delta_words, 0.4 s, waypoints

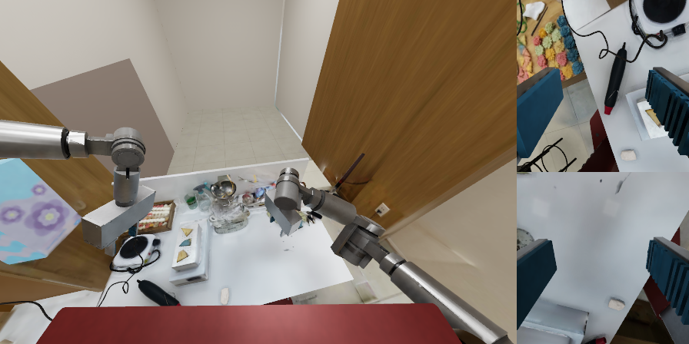R 88 577 269, 0 100 0, 53 0 -85, 62. L -396 452 163, -42 87 -26, 15 35 92, 57. Base. Camera 855, 1 70 72, 100 -1 0

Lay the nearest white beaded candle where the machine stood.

R right 0 tipaway 0 open 1 L right 0 tipaway 0 close 1 B499492478
